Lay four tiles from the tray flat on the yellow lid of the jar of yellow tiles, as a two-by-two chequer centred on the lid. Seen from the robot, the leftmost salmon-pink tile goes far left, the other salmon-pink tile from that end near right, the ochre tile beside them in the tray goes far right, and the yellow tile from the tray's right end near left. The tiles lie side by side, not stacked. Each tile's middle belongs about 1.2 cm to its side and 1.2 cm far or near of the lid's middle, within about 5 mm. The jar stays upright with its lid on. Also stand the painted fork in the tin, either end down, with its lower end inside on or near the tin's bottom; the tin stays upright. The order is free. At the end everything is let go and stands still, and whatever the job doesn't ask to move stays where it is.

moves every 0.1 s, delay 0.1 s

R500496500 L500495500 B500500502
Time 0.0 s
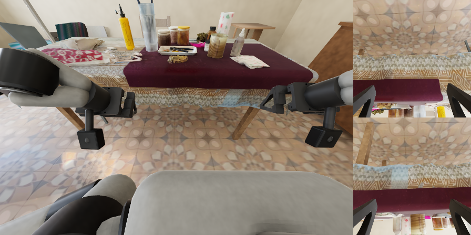C546 R576558314495580559400495499089e618559229 L457562314505584554400502506090e411558232

R499493500498500500500 L500490500
R499489500498500499494 L499484500
R498487501497500499494 L499481501
R498485501497500499492 L500478501
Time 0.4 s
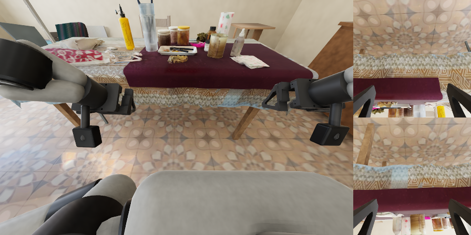C546 R576556314495581558400495499087e619558231 L457559313506584554400503506090e410557233

R498483502497500499495 L500476501
R497486500495500499491 L501480500
R497484500493500499494 L499477501496500500500
R498477501497500501491 L498467500
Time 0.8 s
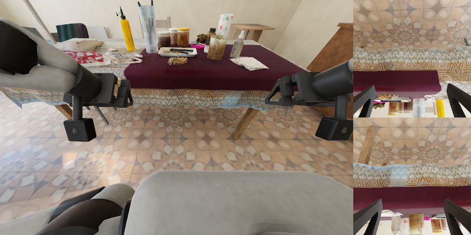C546 R575547313495584555400496498074e620548233 L457548312506583555400503506090e411548233

R500483501495501499494 L499476500
R500483500494501498500 L499476500
R498480500496500499494 L498471500
R499484500496501499494 L498477500
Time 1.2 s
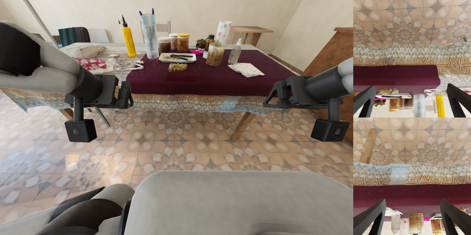C546 R574552316495586551400495499066e619550236 L456550316506584554400503507090e410550237

R499484500495501498500 L498476500
R499481500494501498494 L498472500
R498477501497500500494 L498466500
R499484499495500498500 L499477500
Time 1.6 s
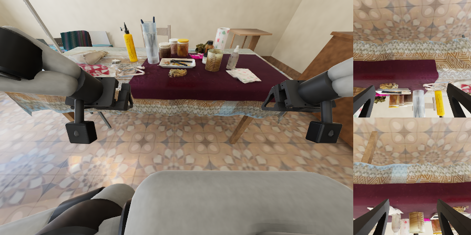C546 R574555315496588548400495500057e619550235 L456551315505584554400502506090e410550235

R499483499494500497494 L499476501
R499480499494501498494 L498472500
R498477501496501500491 L498465500e498473505
R499484500495500498494 L499476500e499478501
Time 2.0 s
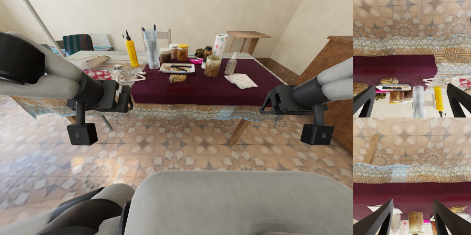C546 R576560315496590544400496500048e622551236 L458554315506584553400503506090e413552234

R499484499494500497500 L499472500
R498481499496500499494 L498465500
R499483499496501498494 L498474501
R499483499495500498500 L498475501
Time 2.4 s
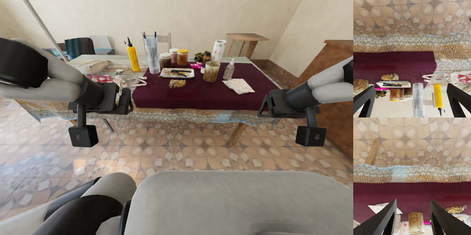C546 R573565314497592540400496500039e620552235 L456556314506584554400503506090e411555234

R498480499494500498500 L499470500
R498477501496500499500 L499466500
R499484499495500498500 L499477500
R500483499495500497500 L498476500
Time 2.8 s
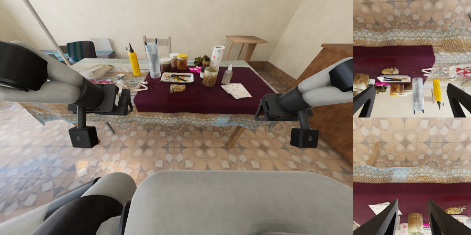C546 R570571311497594535400497501037e617554234 L452560312506584554400502507090e408558231

R499480499494500498500 L499472499
R497477500496500500500 L499466500
R499484499495501498500 L499478500
R500483499495501497500 L498477500
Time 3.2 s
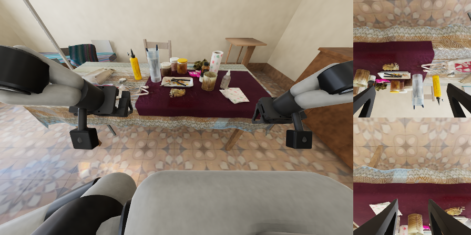C546 R572572313498595531400498501037e621551237 L455557314506584554400502506090e411555232

R498480499496500498500 L499472499
R498475499 L499466500
R498475499 L499466500
R498476499 L497465500
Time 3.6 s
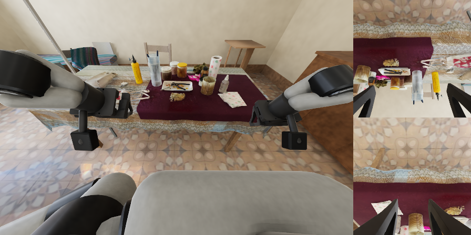C546 R572575316499596528400499501037e621551241 L455559316506584554400503506090e412556234

R498477500 L498465500
R497477500 L499465500
R496477500 L499465500
R496477499 L499465500
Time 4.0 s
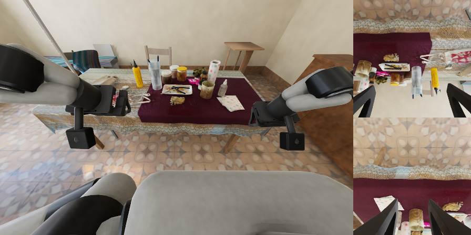C546 R570576314500596528400499501037e620551240 L453556314506584554400503505090e411555233

R497478499e502476503 L500471500
R498477499 L500474500
R498473500 L498466500
R499472501 L498466500
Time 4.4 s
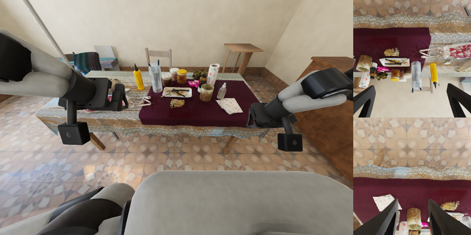C545 R567575315499597525400499499037e620549243 L451551314505584554400503504090e410551233

R499481501 L499476500
R499491500 L500487500
R499497500e501498502 L499495500
Re501503502
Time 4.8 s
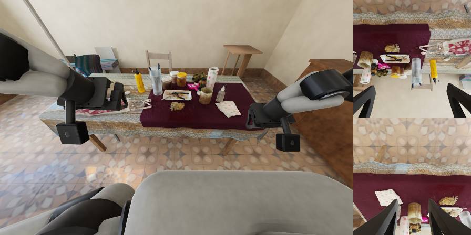C546 R569580313500597526400499500037e621552240 L452554314506583555400503506090e411554233

R501496502
R502493503503501499500
hold
R499502499
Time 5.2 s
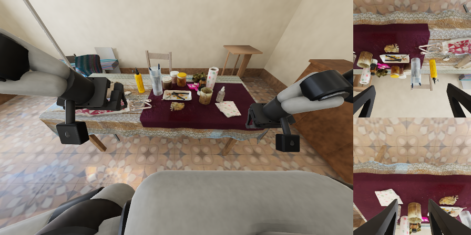C546 R569579314500596527400500501037e621553240 L452554314505584555400503506090e411554233

hold
hold
hold
hold
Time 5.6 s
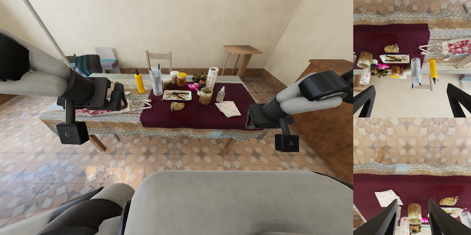C546 R569580314500596526400500501037e621553240 L452554314505584555400503506090e411554233

hold
Re500499500
R501499502e500499501
R502500504500501501500e500499502
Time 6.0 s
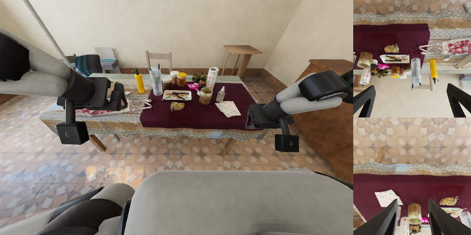C546 R569580314500596526400500501037e621553241 L452554314505584555400503506090e411554233

R502499506500503502500e501500502
R502498507500504503500e501500503
R502497510500504504500e501500504
R502497511500504504500e501499505
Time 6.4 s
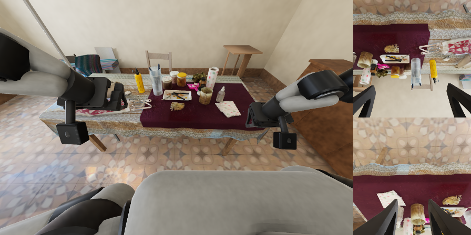C546 R570580316499597525400498505037e622554241 L452554314505584555400503506090e411554233

R502497513500505505500e501499506
R502497515500505506500e501500506
R503497516500506506500e501500507
R502494517500506506500e501500508
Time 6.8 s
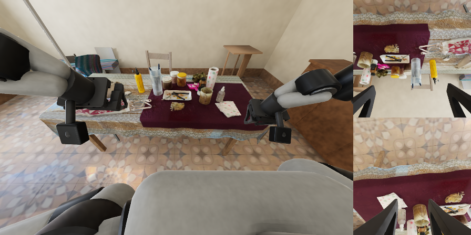C546 R571581320495597524401492511037e622554244 L452554314505584555400503506090e411554233

R500495518500506507500e501500509
R499495520500506507500e501500510
R498494520501506507500e501499511
R496494520501506507500e500499511
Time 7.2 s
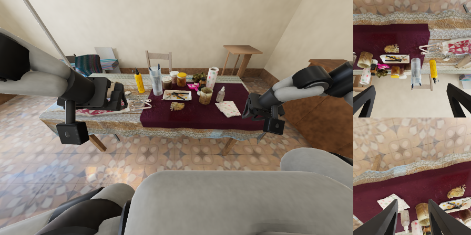C546 R571582327488597522403484520037e622554248 L452554314505584555400503506090e411554233

R494494520500505508500e500499512
R491495519499505508500e499498514
R489493520501505507500e499497514
R485493519501503507500e498496515
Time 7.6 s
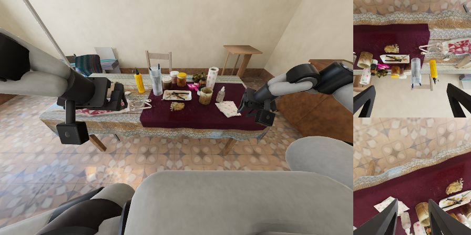C546 R568582334481596522407475527037e622554253 L452554314505584555400503506090e411554233

R482495517500502507500e498496517
R480494517500502506500e497495517
R477493516500501506500e496493518
R475494514500500505500e496492518
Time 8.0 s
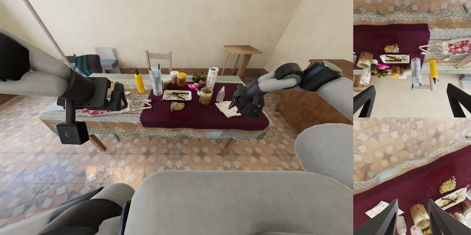C546 R560582340473594520410468531037e621553259 L452554314505584555400503506090e411554233

R473494512500500504500e495491518
R471494509500499503500e494490518
R470495506500498503500e494488517
R469497503501497502500e493487517
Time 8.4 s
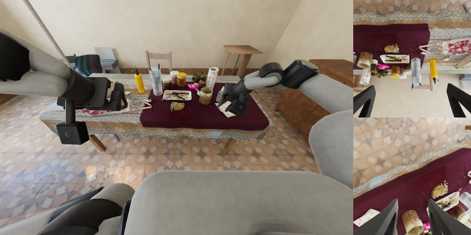C546 R548583342469593517411465530037e619550266 L452554314505584555400503506090e411554233

R469499501501497500500e492486516
R468500498500497499500e491485516
R470500496501496499500e491483515
R472501493502495498500e491482513
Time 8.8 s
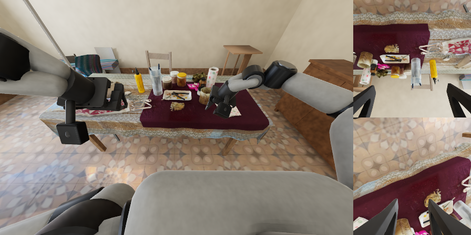C546 R535585340469594513410466527037e616545273 L452554314505584555400503506090e411554233

R475505491502496496500e491482512
R476507489502495496500e490482512
R479507488502495495500e490481511
R484509488502496494500e490481509
